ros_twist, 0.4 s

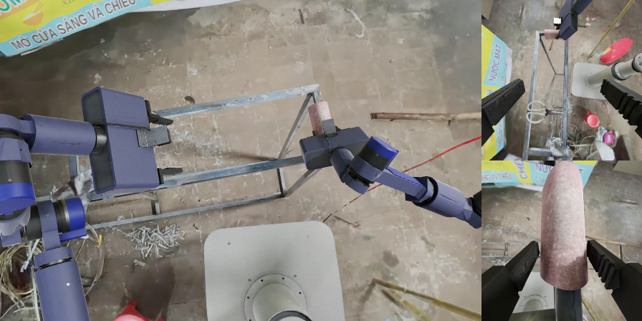R 539 -123 998, 56 -4 -83, 11 -99 13, 48. L 462 223 1302, 8 -54 -84, -99 -13 -1, 81. Camera 306 111 1952, 18 -1 -98, -8 -100 0

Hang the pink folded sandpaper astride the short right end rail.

right_twist: {linear: {x: 0.000, y: -0.002, z: -0.010}, angular: {x: 0.00, y: 0.00, z: 0.00}}
right_gripper: {position: 0.044}
left_twist: {linear: {x: 0.000, y: 0.000, z: 0.000}, angular: {x: 0.00, y: 0.00, z: 0.00}}
left_gripper: {position: 0.082}
